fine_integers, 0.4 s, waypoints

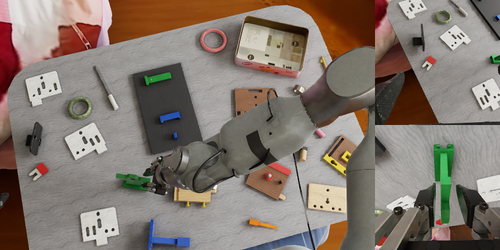R 367 109 115, 20 46 -86, -92 40 0, 27. L 393 438 293, 50 -42 -76, -42 -88 21, 100. Camera 106 63 1254, 31 -9 -95, -26 -97 0
36677,10912,11538,-14612,22389,3940,2730,39258,43814,29306,26189,-4847,8594,10040

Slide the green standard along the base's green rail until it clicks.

36903,11207,10885,-14598,22378,3928,2576,39247,43823,29301,26190,-4838,8610,10040
